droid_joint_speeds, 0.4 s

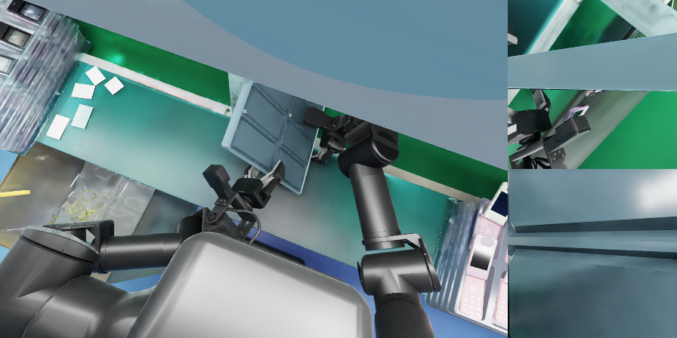R joints -33 -9 37 -60 40 19 74, 492 -63 -6, -1 35 -94, 100 5 0, 107. L joints 9 34 -60 -120 50 -28 50, 335 46 144, 92 -18 -34, 9 -75 65, 69. Camera 162 23 850, 20 8 -98, 36 -93 0

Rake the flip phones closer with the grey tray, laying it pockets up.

[0.00, 0.00, 0.00, 0.00, 0.00, 0.00, 0.00, 0.00, 0.02, -0.02, 0.00, 0.09, 0.00, -0.07, -0.09, 0.38]
